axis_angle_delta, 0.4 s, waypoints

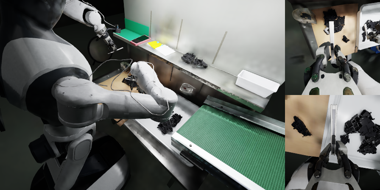R 424 -89 121, 18 6 -98, 33 -94 0, 14. L 455 275 328, 37 -21 -90, -12 -98 18, 11. Camera -38 -570 803, 48 51 -71, 73 -68 0

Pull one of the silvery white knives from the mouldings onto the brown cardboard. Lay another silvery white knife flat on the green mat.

right position: 3.0 7.4 0.0; rotation: 0.40 -0.90 -0.15 4.9; gripper: 0.0
left position: 2.9 2.5 8.4; rotation: -0.21 0.00 0.98 25.8; gripper: 0.0
